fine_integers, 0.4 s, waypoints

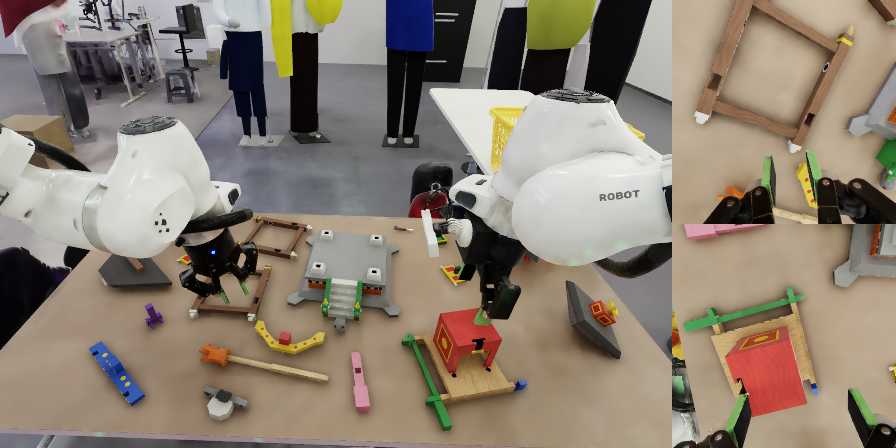R 336 -206 127, 6 7 -100, 100 4 7, 88. L 385 210 76, 15 -14 -98, 49 -85 20, 34. Camera -101 18 577, 82 1 -57, 3 -100 2
33556,-20574,12719,-21660,-22642,-1530,8760,38518,20954,7587,28585,7812,1612,3372

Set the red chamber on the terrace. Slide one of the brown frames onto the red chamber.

30603,-20363,12672,-19660,-24434,12,8760,39075,22101,6917,27384,12852,1090,3373
